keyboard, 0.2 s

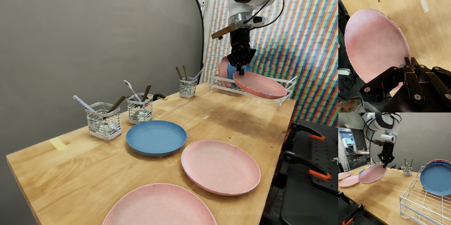R 304 124 698, 11 95 -29, -40 31 86, 5. Camera 319, 1 42 91, 100 -3 0

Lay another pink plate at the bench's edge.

> a21 f37 s35 k5 e2 l4 x5
